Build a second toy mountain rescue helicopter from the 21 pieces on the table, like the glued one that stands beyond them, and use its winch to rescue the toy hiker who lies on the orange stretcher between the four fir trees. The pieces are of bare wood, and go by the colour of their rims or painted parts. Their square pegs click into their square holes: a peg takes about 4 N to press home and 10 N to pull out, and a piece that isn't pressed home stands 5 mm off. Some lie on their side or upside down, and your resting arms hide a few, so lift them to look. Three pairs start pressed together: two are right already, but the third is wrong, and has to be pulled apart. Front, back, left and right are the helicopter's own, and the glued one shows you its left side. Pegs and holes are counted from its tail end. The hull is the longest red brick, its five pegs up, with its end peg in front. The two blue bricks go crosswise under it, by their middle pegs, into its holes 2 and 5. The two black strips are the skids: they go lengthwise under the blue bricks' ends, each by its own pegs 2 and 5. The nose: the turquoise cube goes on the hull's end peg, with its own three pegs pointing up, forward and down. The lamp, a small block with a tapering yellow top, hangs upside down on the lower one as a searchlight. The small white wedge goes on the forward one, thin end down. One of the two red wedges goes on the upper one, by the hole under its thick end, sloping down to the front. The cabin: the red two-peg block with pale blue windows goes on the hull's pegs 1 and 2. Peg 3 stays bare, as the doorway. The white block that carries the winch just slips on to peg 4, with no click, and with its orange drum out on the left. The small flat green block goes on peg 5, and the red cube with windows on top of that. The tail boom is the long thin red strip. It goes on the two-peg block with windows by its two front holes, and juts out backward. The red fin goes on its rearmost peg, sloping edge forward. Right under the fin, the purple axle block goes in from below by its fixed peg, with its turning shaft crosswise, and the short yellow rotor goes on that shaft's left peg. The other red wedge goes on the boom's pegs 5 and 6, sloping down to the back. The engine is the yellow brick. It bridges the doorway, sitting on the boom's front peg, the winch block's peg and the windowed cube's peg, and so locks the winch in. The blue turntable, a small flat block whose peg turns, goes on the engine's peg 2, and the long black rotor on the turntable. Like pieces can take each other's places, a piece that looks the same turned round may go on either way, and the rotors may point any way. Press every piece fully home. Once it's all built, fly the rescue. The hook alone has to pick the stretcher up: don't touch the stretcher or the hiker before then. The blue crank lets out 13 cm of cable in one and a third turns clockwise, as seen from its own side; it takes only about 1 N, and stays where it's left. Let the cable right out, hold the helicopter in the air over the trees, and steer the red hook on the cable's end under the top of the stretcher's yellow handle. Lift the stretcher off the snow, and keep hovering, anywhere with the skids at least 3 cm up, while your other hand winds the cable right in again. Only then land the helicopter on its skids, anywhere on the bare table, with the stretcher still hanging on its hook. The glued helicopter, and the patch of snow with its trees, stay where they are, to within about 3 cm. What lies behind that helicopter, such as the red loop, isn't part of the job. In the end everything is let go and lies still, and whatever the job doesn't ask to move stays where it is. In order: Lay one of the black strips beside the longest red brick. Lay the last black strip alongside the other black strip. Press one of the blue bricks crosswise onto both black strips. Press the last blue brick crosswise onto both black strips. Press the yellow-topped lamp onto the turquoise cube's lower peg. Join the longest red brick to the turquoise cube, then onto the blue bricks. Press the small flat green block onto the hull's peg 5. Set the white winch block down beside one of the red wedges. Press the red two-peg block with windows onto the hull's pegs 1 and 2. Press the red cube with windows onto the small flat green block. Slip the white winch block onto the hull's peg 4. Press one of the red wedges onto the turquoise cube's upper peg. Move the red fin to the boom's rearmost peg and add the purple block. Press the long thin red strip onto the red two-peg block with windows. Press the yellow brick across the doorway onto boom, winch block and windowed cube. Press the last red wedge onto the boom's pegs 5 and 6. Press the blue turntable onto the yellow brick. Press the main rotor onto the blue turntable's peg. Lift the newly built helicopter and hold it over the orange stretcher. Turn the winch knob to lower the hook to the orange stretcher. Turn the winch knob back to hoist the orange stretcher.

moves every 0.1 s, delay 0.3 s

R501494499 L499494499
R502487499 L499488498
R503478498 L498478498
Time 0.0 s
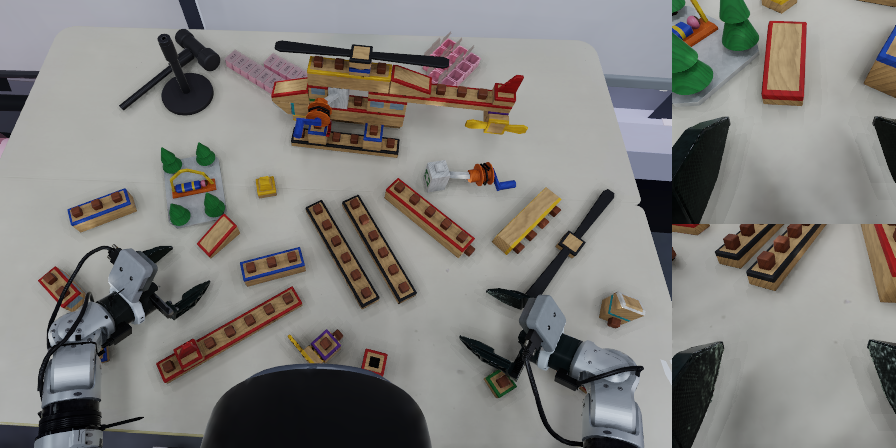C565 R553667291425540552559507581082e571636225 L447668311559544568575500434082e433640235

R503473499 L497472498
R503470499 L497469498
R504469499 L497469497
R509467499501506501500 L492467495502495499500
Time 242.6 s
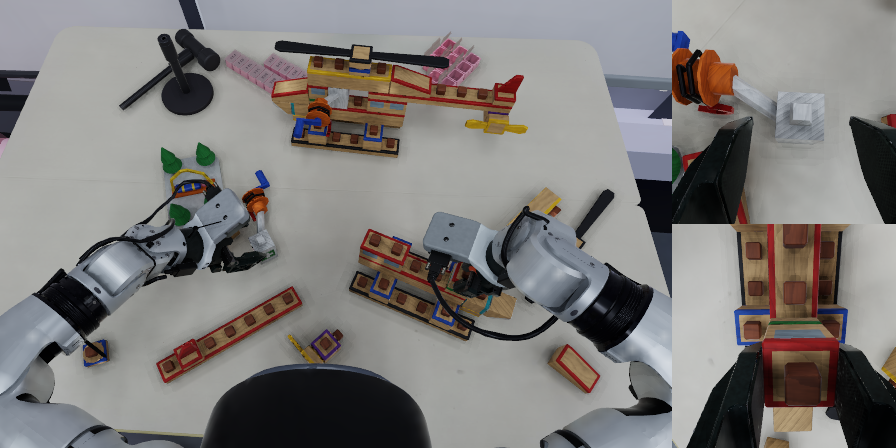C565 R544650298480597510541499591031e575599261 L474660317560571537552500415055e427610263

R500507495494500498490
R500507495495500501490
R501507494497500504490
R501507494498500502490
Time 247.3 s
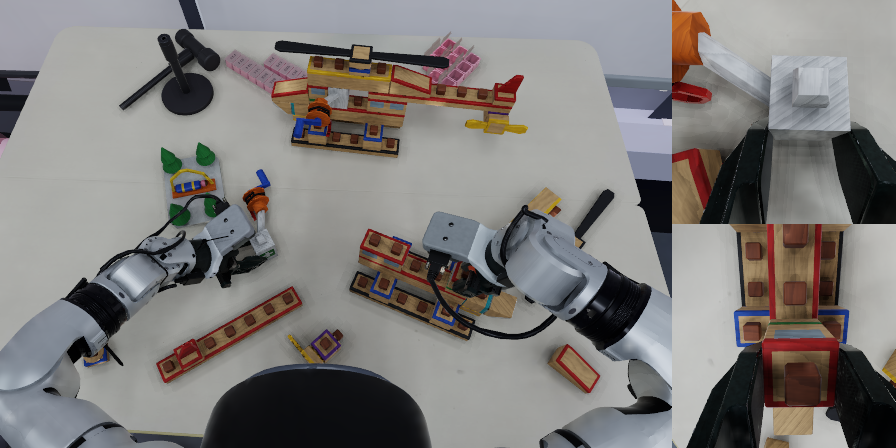C565 R544650298480598510541499591031e575599261 L474672318562571535549500413031e430617264

L500502498
L500502498
R500500500501500500519 L500496498
R500500500501500500519 L500489498
R499495500500500500516 L505476498499501499490
R499490497 L511464499501502498490
R500485497 L520456500501505497490
R501485497 L524456498501506497490
R502486497498501500500 L525458498501506497490
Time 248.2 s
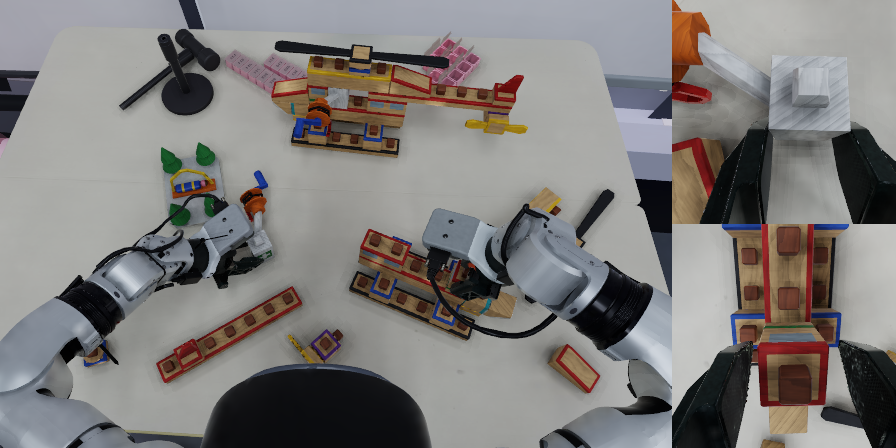C565 R544648299480597512541497591049e575599261 L473669317560573533549500413031e429615264

R508487493497500505506 L527461496501508497490
R515488490496500509506 L530462496500511497490
R517488490497499511500 L530465496500511498490
R519495487496497514500 L533469495500514498490
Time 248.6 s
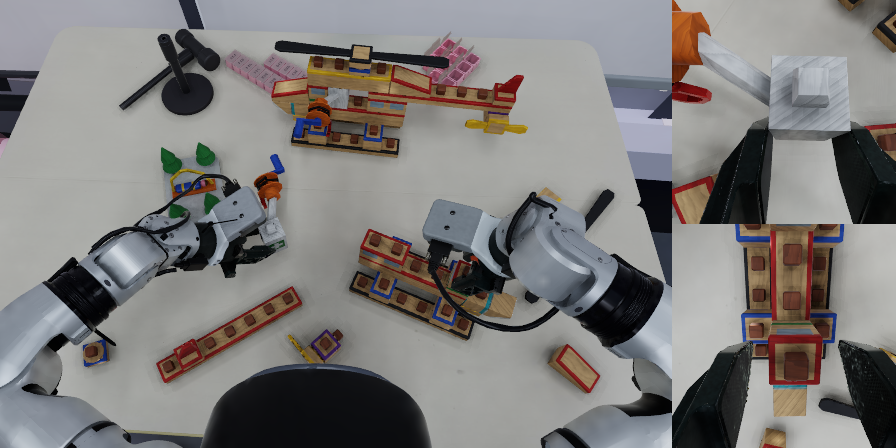C565 R543642299478597511540499592050e575596260 L480656316562573529542500409031e429609266

R523500485496496517500 L536473493500517497490
R517501489497496514500 L527480496501514497490
R512502491499496514500 L524482498502514499490
R513506489498498516500 L529481497501516499490
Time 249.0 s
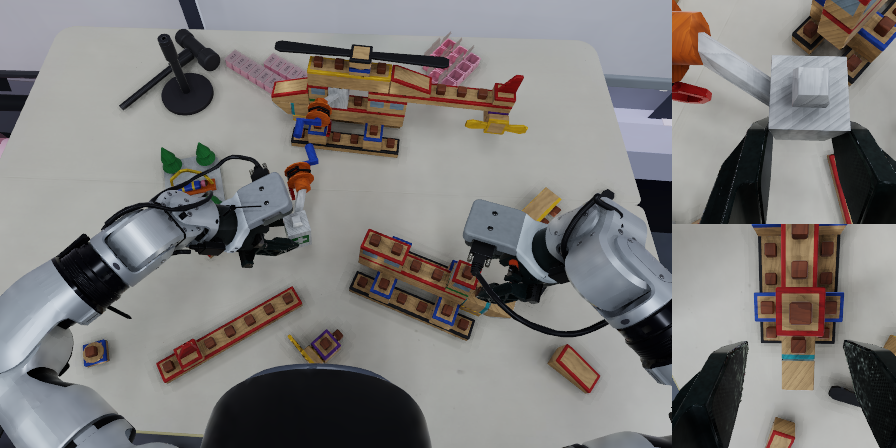C565 R551639295466594507540508591054e579593252 L491646313567572518527498404031e433605270

R513506491498500512500 L525483498502513498490
R511505493500501513500 L524483499501513498490
R513507491501503514500 L528480498502516498490
R512507492500504511500 L524482499502513498490
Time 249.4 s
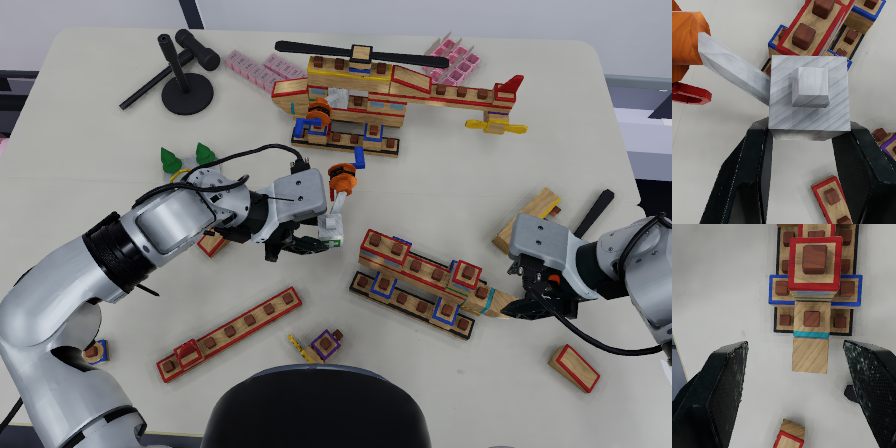C565 R556640291451587504535516592054e580593244 L501640310570572504508497400031e439603276

R513506493502506511500 L524483499502513498490
R516507491503508512500 L528482498501516498490
R515507491502507510500 L526483498502514498490
R515506493504509509500 L525491500502512498490
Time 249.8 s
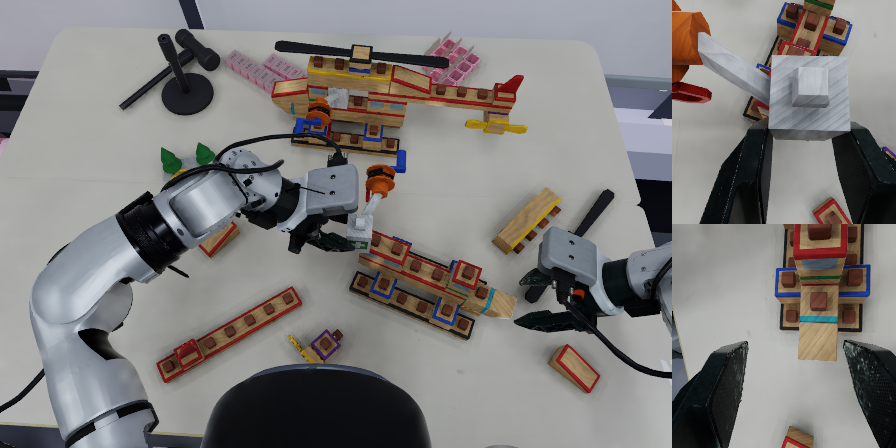C565 R560643288440580506535519592054e581593241 L509637309570571492492496400031e447602280

R518508491505512508500 L529497498502513498490e531505508
R519508491504513507500 L532497496502514498490
R522508491507515504500 L529503500503510497490
R525511490508517501500 L527512501502508498490
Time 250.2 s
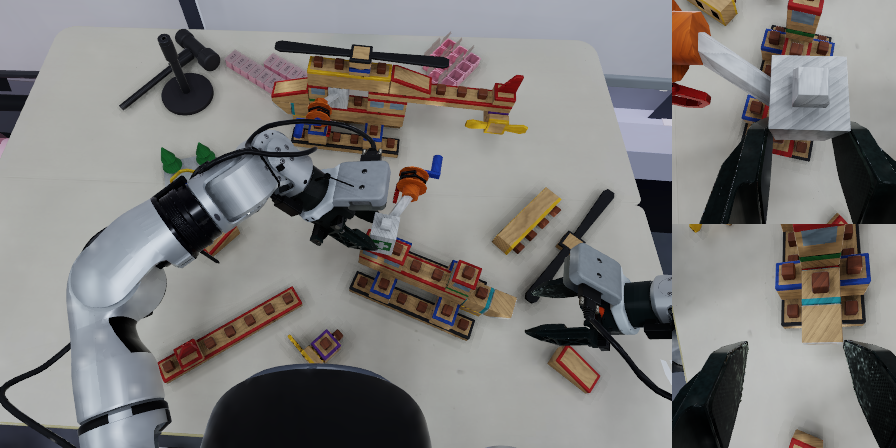C565 R565645285432572513539520590054e581592239 L519635307568571479475495403031e455601283

R522509490506514500500 L523511499502507498490
R523513490505512497500 L511511502502504499490
R525518489504511494500 L504509503
R526521487503511494500 L505509500
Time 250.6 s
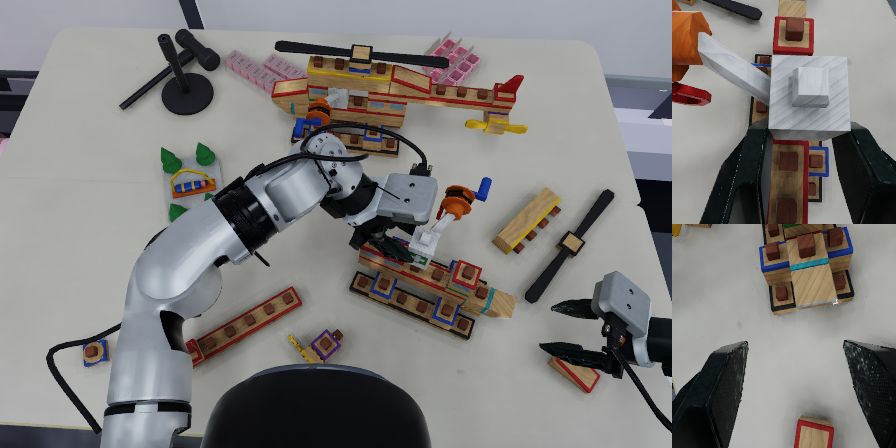C565 R571649282432567529551516584054e580592237 L530638304565570470462496408031e466605285

R521516489503509495500 L505505500
R519513490501507496500 L504500501
R517512491500506496500 L502498501
R516512491499505496500 L502497500
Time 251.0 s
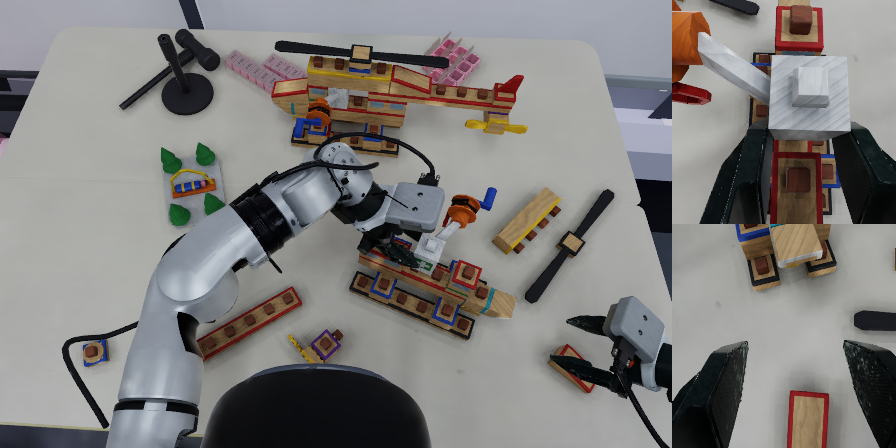C565 R577654279438568539560508580054e581593237 L532643304564570469460496408031e470607285

R514510491499505496500 L502496500
R513509491499505497500 L502496500
R513509491499505497500 L502496500
R513509491499504497500 L502496500
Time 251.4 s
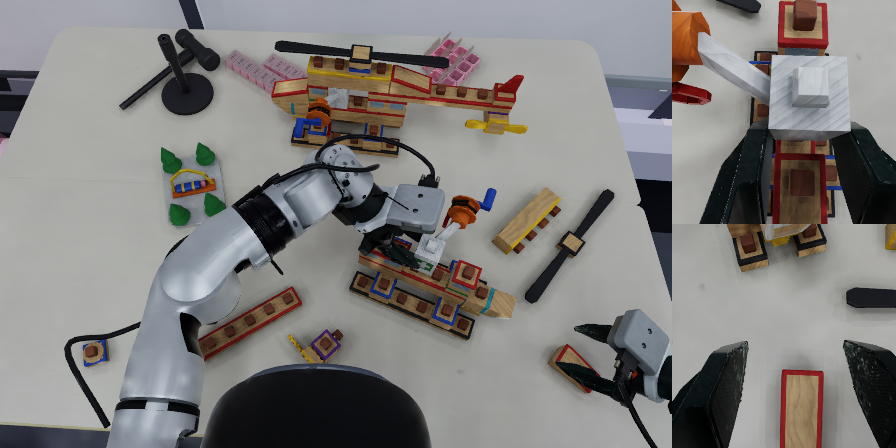C565 R580658277442569543563504578054e581595238 L532644304564570470461496408031e470608285

R513509491498504497500 L501496501
R511507492498504497500 L501497500
R510505493498504497500 L501497500
R508503493498503498500
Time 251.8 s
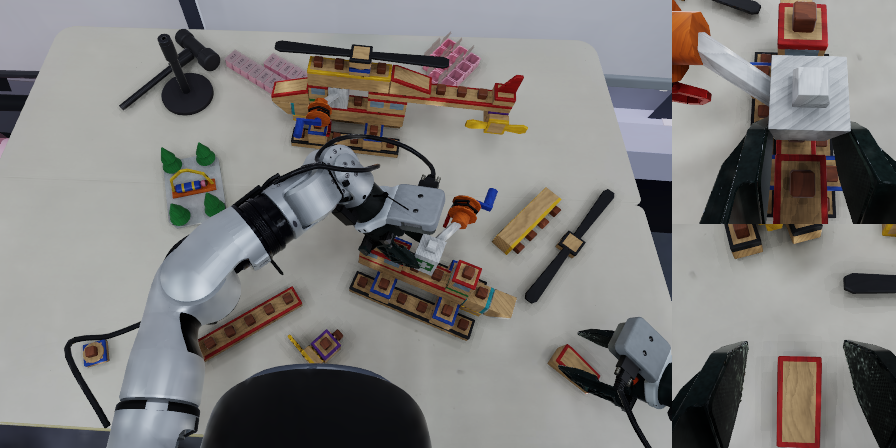C565 R582660276444569545564502577054e582597238 L532644304564570470460497408031e470608285

R507503492497503498500
R507503492497503498500
R507503492497503499500
R505502493497502499500
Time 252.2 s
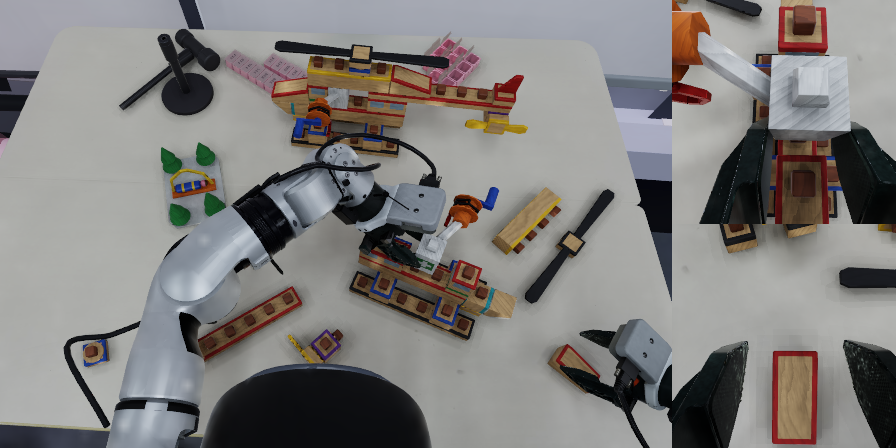C565 R583661277445569546565501576054e582598238 L532643305564570470460498409031e470607285

R504501497
R502500498
hold
hold
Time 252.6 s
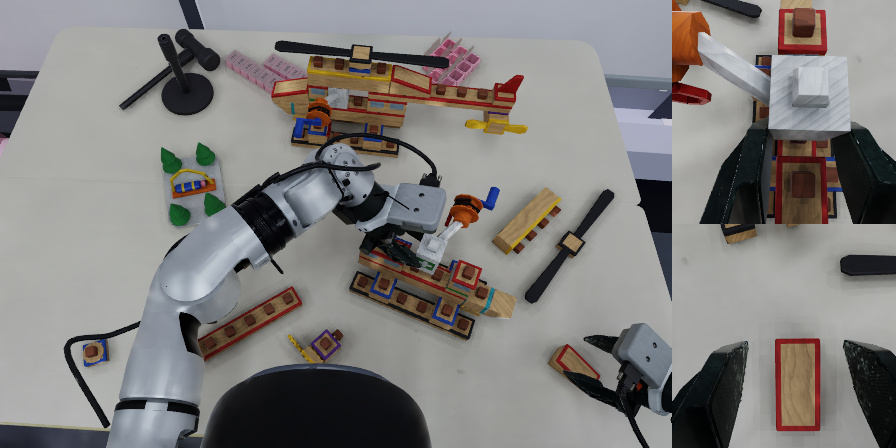C565 R584661275447571546566502575054e582598238 L532643304565570470460498408031e470607285

hold
hold
L505504498
L509506496
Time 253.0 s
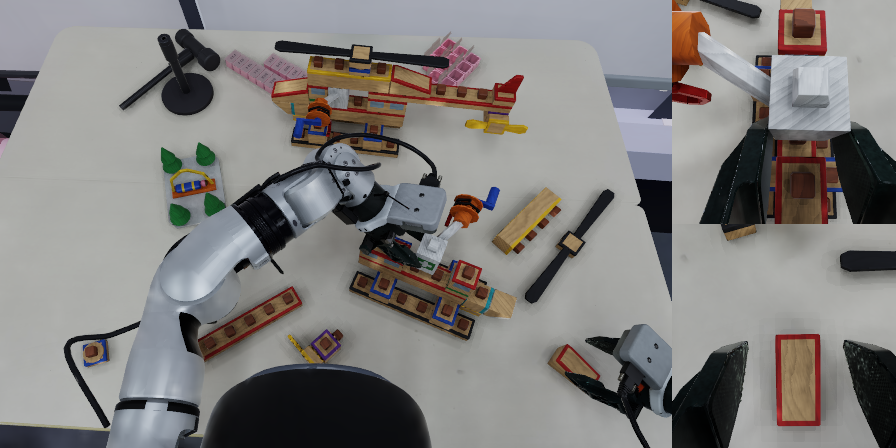C565 R584661275447572545567502575054e582597238 L532643304565570470460498408031e470607285

L509507496
L507508497501499500490
L505508497
L505509496
L505509496
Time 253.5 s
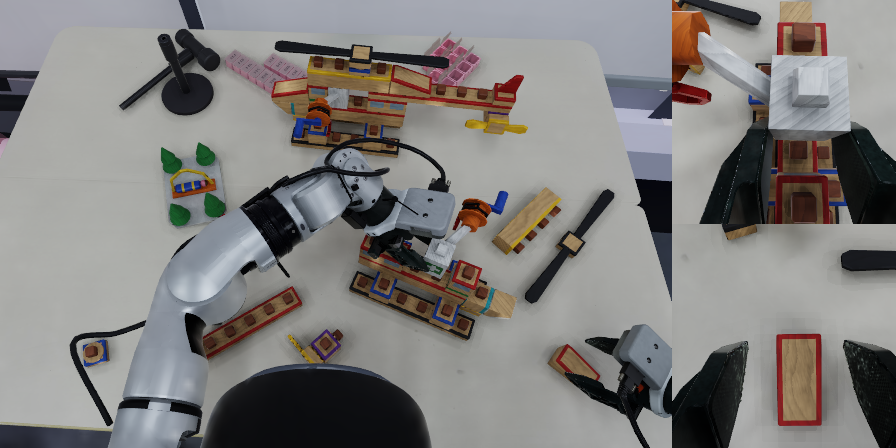C565 R584661274447572545567502575054e582597238 L535643303565570470459499409031e472608284

L504508496
L501509499
L499511500
L499510499
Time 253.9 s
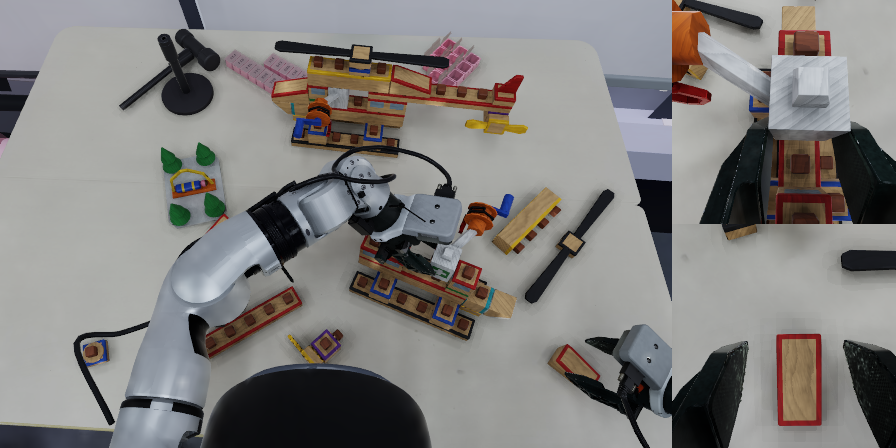C565 R584661274447572545567502575054e582597238 L537645302566569471460500408031e473609284

L499508500
L499506500
L498506500
L498505499
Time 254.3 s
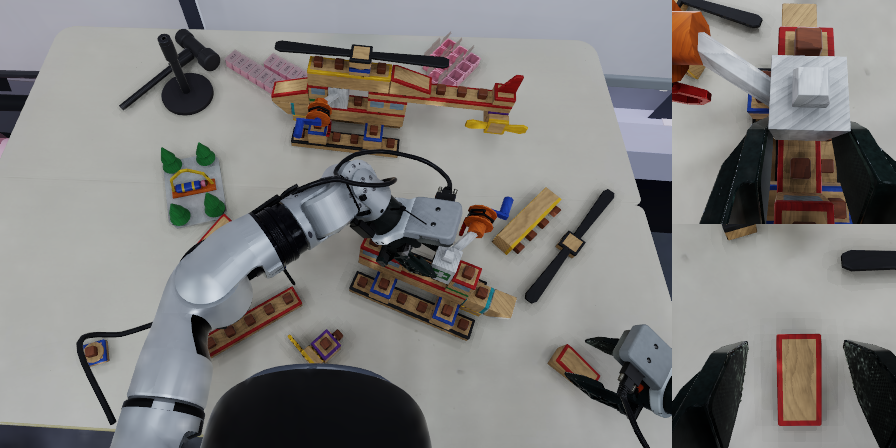C565 R584661274447572545567502575054e582597238 L538646302566569471461499408031e473609284

L498505499
L499504499
L499503499
hold
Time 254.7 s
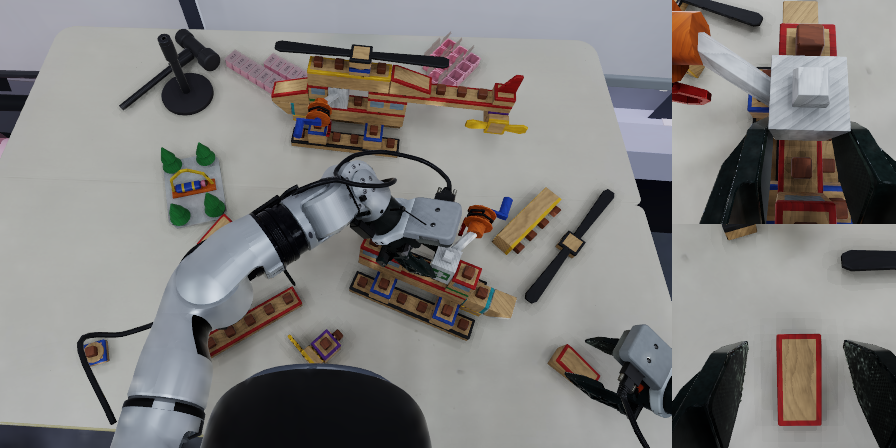C565 R584661274447572545567502575054e582597238 L538647302566569471461499408031e473610284

hold
hold
hold
hold
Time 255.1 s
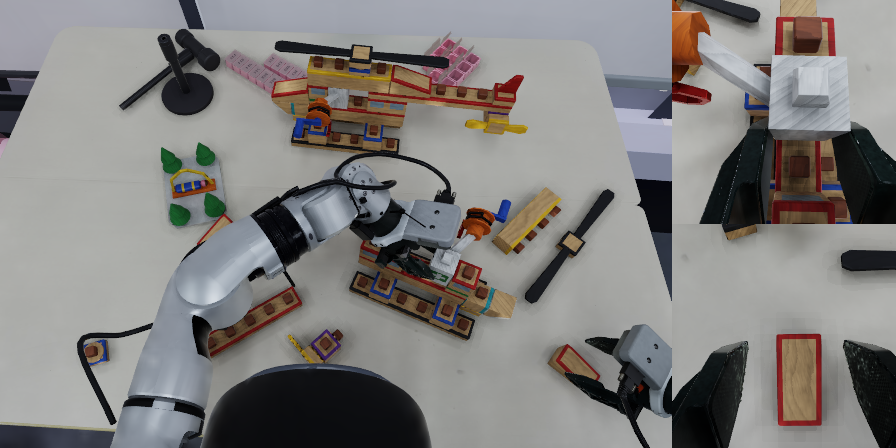C565 R584661274447572545567502575054e582597238 L537648302565570471460499408031e473610284

L500500500501499501490
L500501501
L500502500
L500502501
L500502500
L500503500
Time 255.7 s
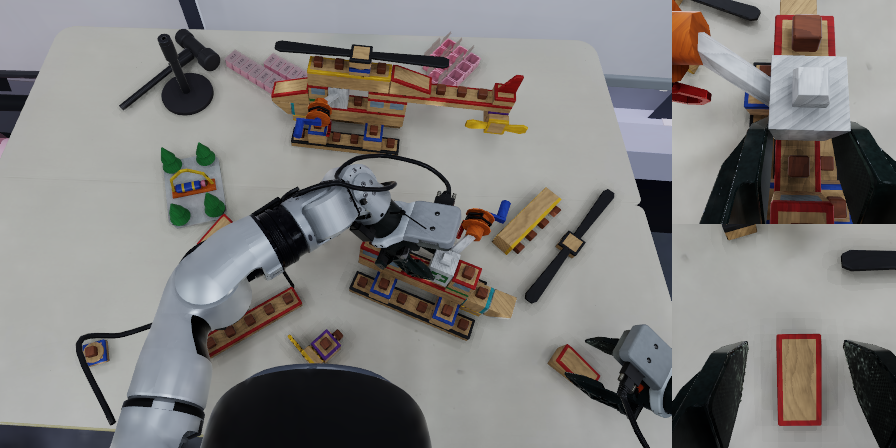C565 R584661274447572545567502575054e582597238 L537648302565571472461499408031e473610284

L501503500
L500502500
L500502500
L499503501
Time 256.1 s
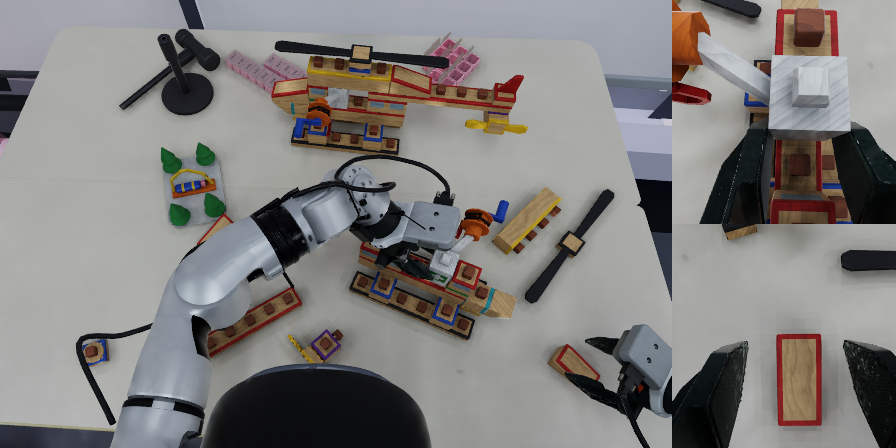C565 R584661274447572545567502575054e582597238 L537649302565571472461499408031e473610284

L499503501500500501490
L499502501
L499502500
L499502501
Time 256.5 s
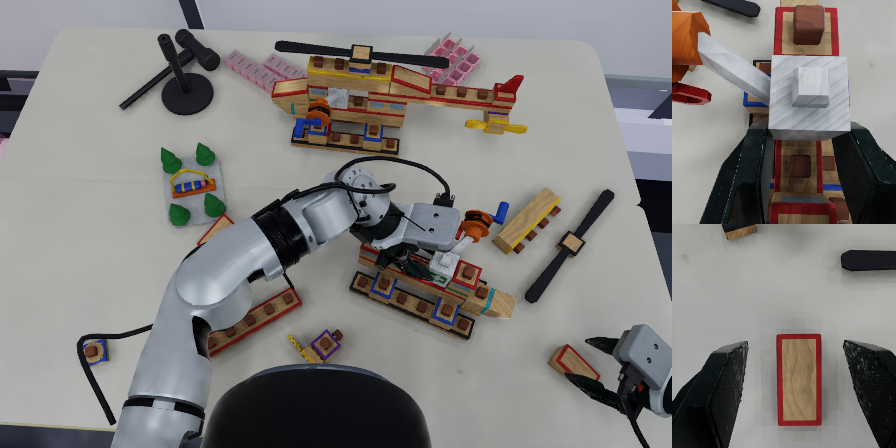C565 R584661274447572545567502575054e582597238 L537649302565571472461500408031e473611284

L499502501
L498502501
L499501501
L499501501
L498501501
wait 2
L498501501
hold
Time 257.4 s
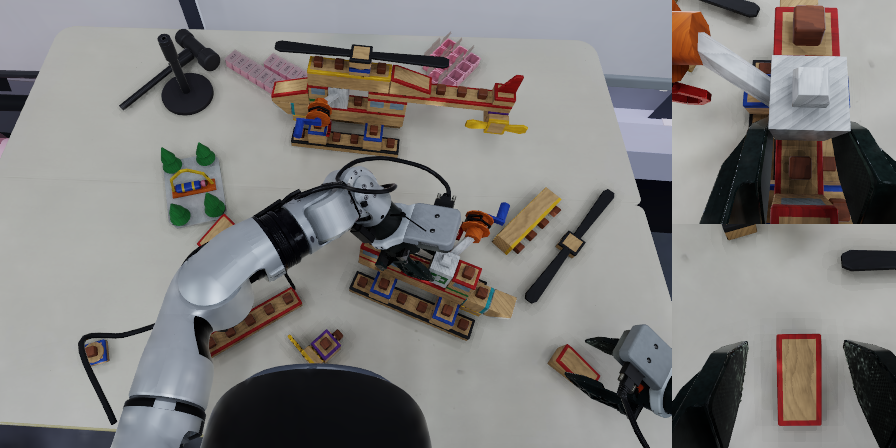C565 R584661274447572545567502575054e582597238 L537649302565571472460499408031e473611284

hold
hold
hold
hold
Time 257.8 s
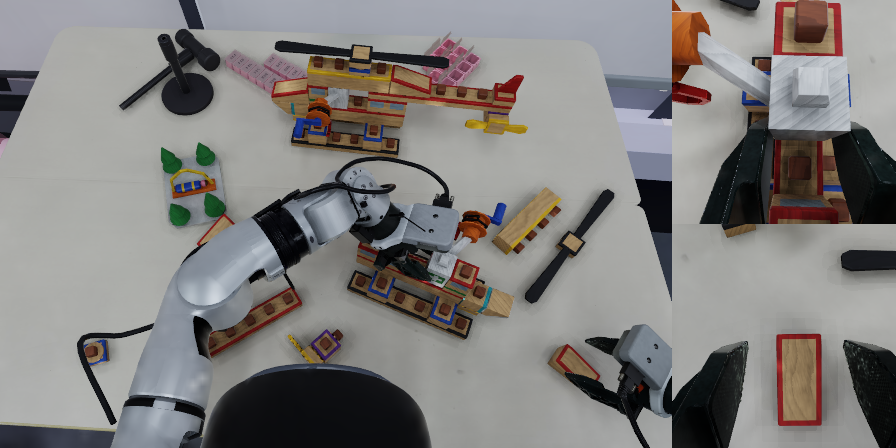C565 R584661274447572545567502575054e582597238 L537650302564572472461499408031e473611284

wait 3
L502501500
L502503500
L502505500
L501505499
L501505500
L501504500
L501502499
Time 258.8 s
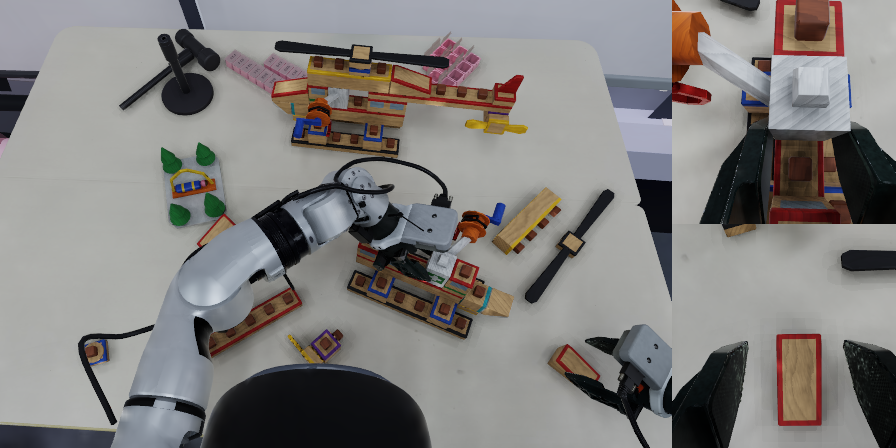C565 R584661274447572545567502575054e582597238 L537651302564571472461499408031e473611284

L502500499
L502499499501500499490
L503499499
L503499499
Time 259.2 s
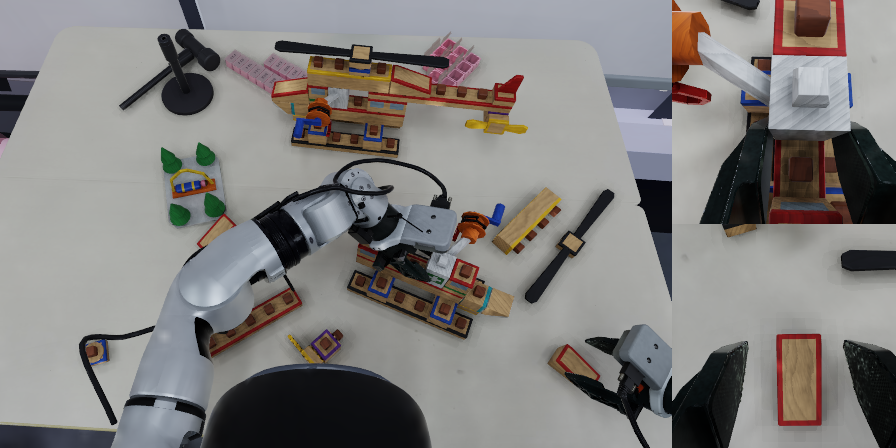C565 R584661274447572545567502575054e582597238 L537651302565571472461499408031e473612284

L502499499
L502499499
L502499499
L502499499
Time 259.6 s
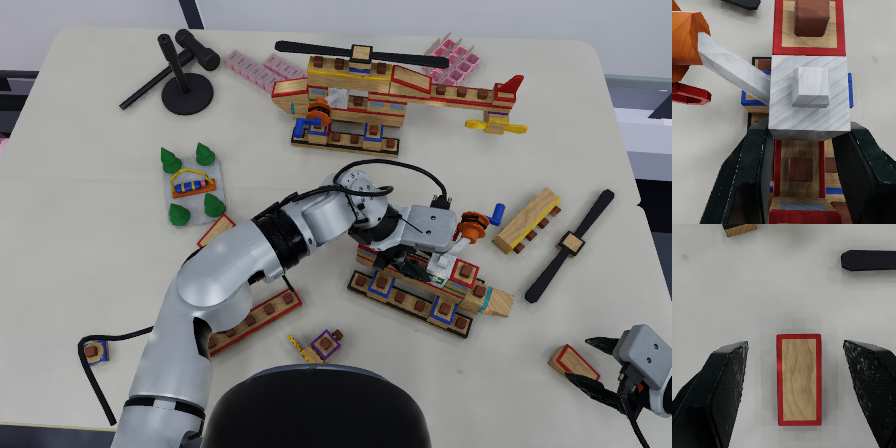C565 R584661274447572545567502575054e582597238 L537651302565571472461499408031e473612284

L502499499
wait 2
R501508501
R502515502
R504513502
R504510501
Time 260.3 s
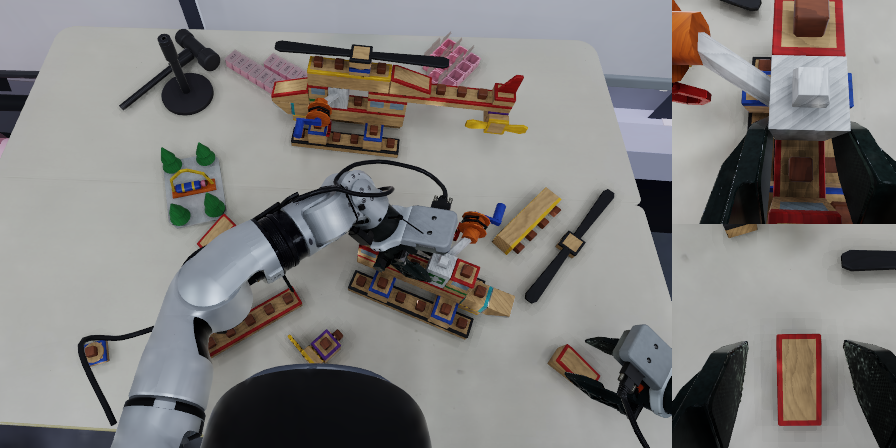C565 R584662274447572545566502575054e582598238 L537651302565571473461500408031e473612284

R502511501
R500510500
R501509501
R501508500
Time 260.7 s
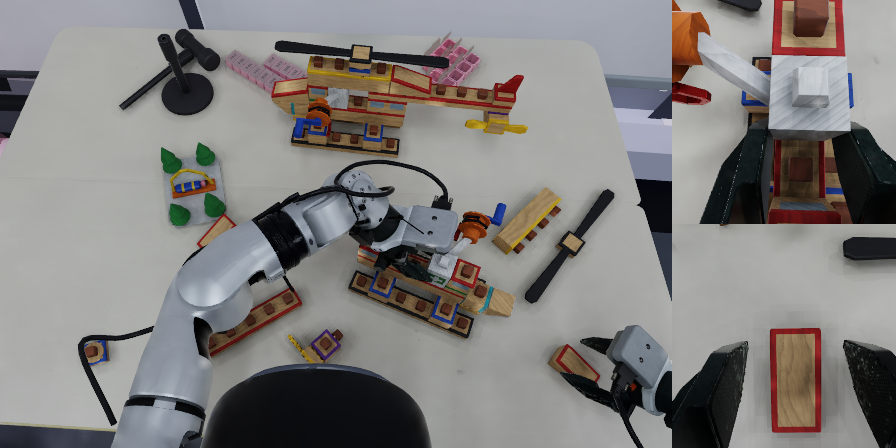C565 R585666275447572545566502575054e582602239 L537651302565571473461500408031e473612284

R500509500
R501506500
R501506500
R501507500
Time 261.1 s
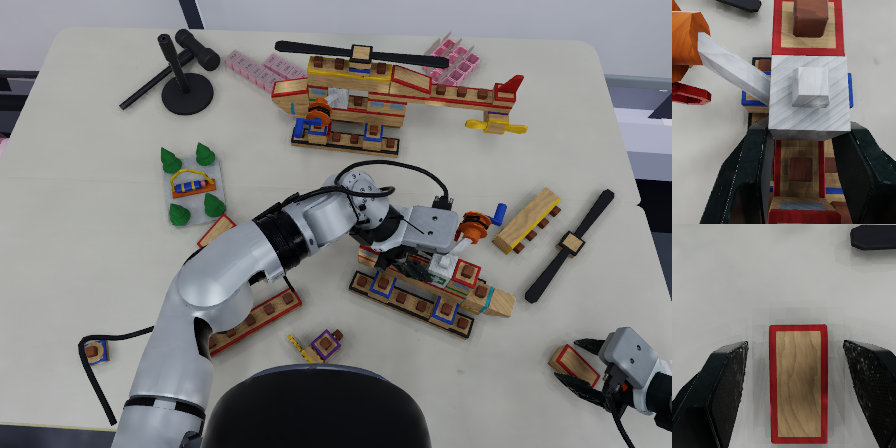C565 R584669275447572545566502575054e583605240 L537651302565571473461500408031e473612284

R500507500
R501505500
R501504500
R501503500
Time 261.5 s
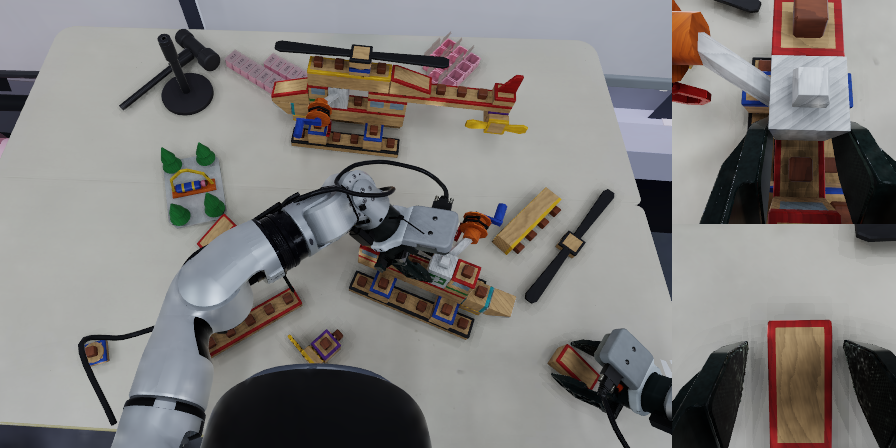C565 R584671275447572545566502575054e583606240 L537651302565571473461500408031e473612284

hold
R500501499500500500460
R500501499500500500460
R500501499500500500460
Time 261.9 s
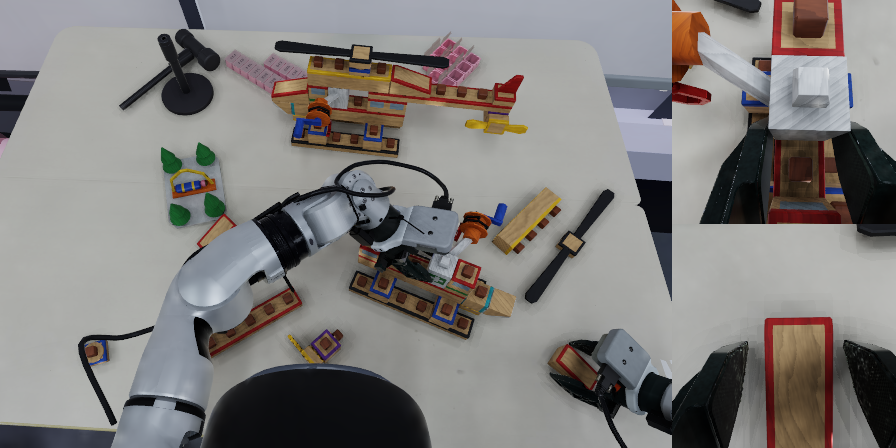C565 R584672276447572545566502575054e583608240 L537651302565571473461500408031e473612284

R500501499500500500469
R500501500500500500469
R500501500500500500469
hold
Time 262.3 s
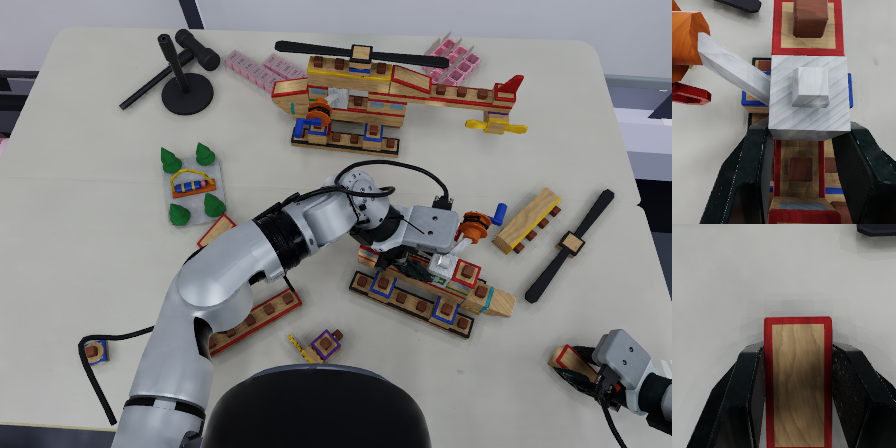C565 R584672275447572545566502575031e583608240 L537651302565571473461500408031e473612284

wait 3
Le503514497
Le504518496
L499501502
L498500502
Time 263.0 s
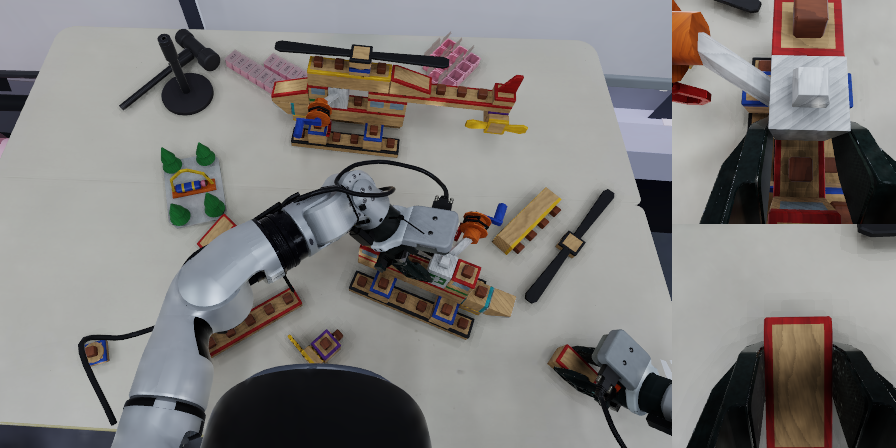C565 R584672275447571545566501575031e583608240 L537651302565570472461500408031e473612284

L498503501
L498504500
L498503500
L499502500
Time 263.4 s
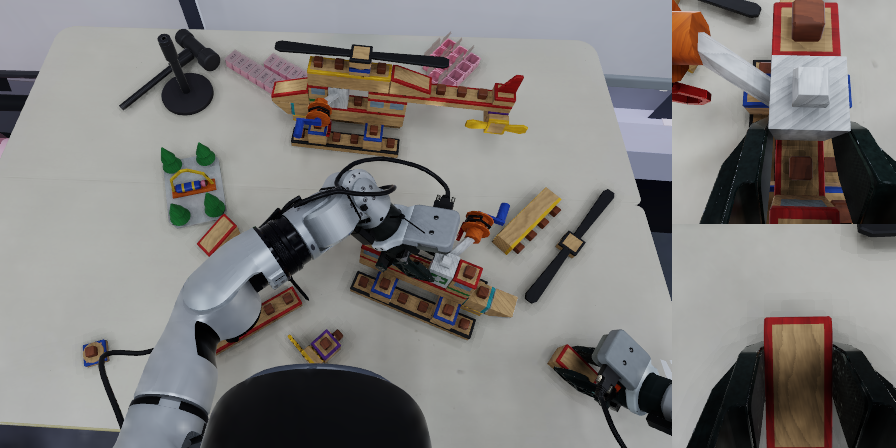C565 R584672275447571545566501575031e583608240 L538650302566570472460501408031e474616283

L499502500
L499502500
hold
hold
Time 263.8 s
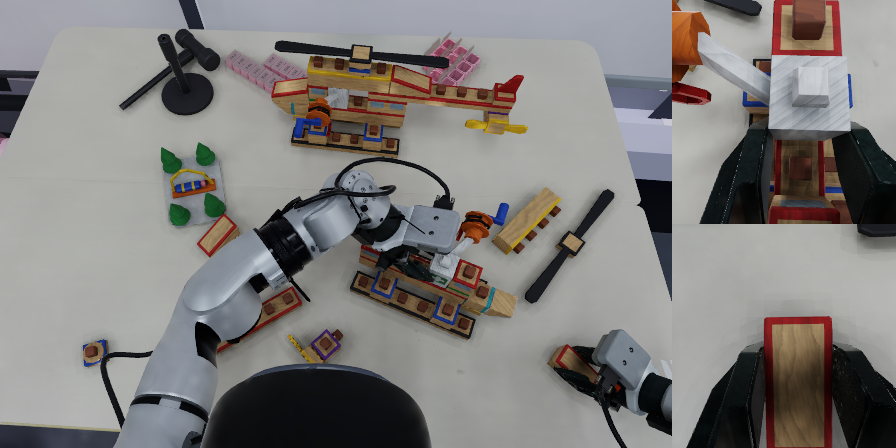C565 R584672275447571545566501575031e583608240 L538651302565570473461501408031e474616283

hold
R500494500 L499501501499500501519
R500488501 L499501501500500500519
R499476508 L495495502500500500517
R499469515500497501490 L493488502
